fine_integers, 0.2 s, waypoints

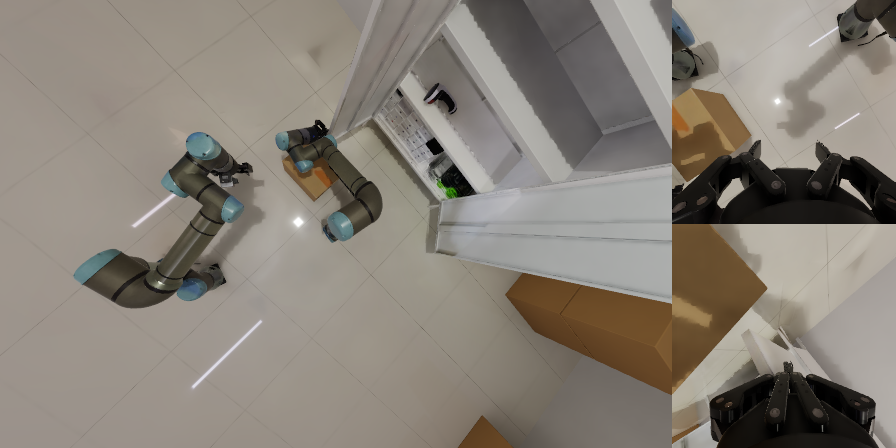R 507 -497 278, 14 -87 -47, 83 -16 54, 0. L 405 7 398, 0 0 -100, 24 97 0, 88. Camera 100 -156 1301, -8 -17 -98, -38 -90 19
50705,-49743,27824,18023,10693,-4576,0,40535,720,39812,-3729,-31176,-38,8752

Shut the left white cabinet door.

49081,-50258,27957,17976,10957,-4946,25,40539,726,39868,-3823,-31181,-38,8753
